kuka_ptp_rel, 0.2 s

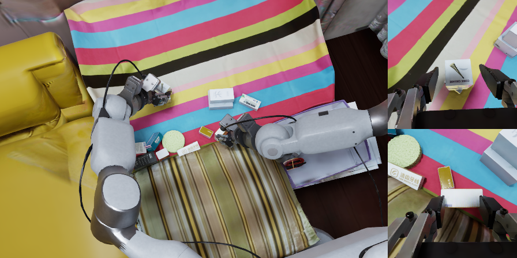R joints 6 66 -74 94 108 -21 46, 495 66 65, 43 25 -87, 51 -86 0, 45. L joints -21 -57 97 -46 -83 2 39, 693 210 106, 36 -53 -77, -82 -58 1, 61. Camera 196 259 1363, 25 -8 -97, -32 -95 0

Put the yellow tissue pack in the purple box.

R: PTP_REL {A1 2.54, A2 -2.98, A3 2.03, A4 5.25, A5 3.90, A6 -1.16, A7 3.76}
R: GRIP(39.5)
L: PTP_REL {A1 -4.95, A2 5.96, A3 0.01, A4 -12.27, A5 -1.19, A6 5.21, A7 -8.52}
L: GRIP(69.4)
